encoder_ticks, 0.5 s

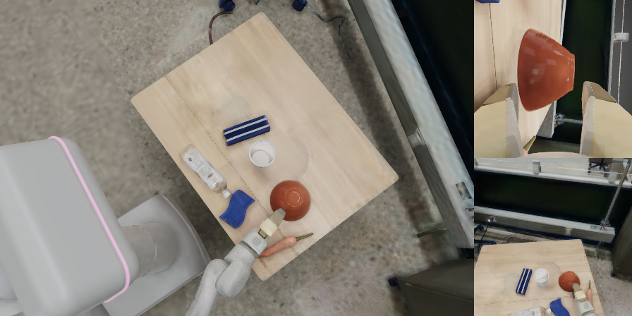R joints -87 99 89 113 -135 20 -52, 434 -150 57, 95 23 -20, 20 5 98, 69. Camera 294 -117 1394, 10 15 -98, 84 -55 0
1060,3173,3056,3336,509,2271,1453,69

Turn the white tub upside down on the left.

995,3078,3084,3410,573,2268,1495,70
